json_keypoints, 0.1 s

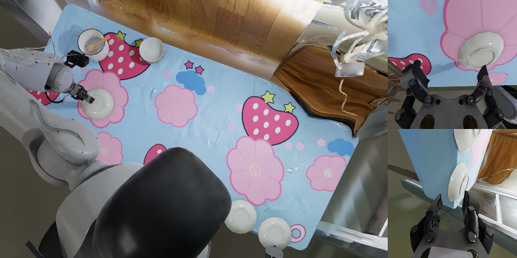R 214 -336 15, 74 45 -50, 43 26 87, 49. L 78 519 40, 1 0 -100, 39 -92 1, 120. Camera 149 -18 1470, 10 11 -99, 74 -67 0
{"right": {"points": [125.1, -389.9, 74.5, 199.0, -344.9, -15.6, 228.9, -327.1, 44.6]}, "left": {"points": [76.9, 519.4, 160.1, 104.9, 454.7, 40.4, 50.3, 583.4, 39.7]}}

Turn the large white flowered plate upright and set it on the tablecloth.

{"right": {"points": [129.6, -387.0, 74.1, 203.3, -341.7, -16.1, 233.5, -323.9, 44.9]}, "left": {"points": [76.8, 519.5, 160.1, 105.1, 454.2, 40.6, 50.2, 583.7, 39.6]}}
